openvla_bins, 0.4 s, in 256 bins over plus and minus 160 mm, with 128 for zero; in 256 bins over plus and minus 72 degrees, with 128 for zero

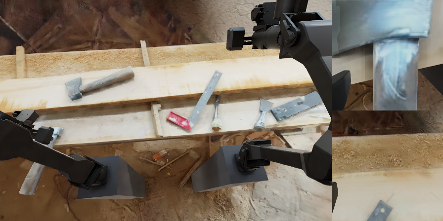R 268 -239 563, -7 -38 92, 100 -7 5, 86. L -499 111 686, 11 35 93, 99 7 -15, 69. Camera 717, 0 -46 -89

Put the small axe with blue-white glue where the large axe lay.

128 128 128 128 128 128 255 130 137 150 128 128 128 199
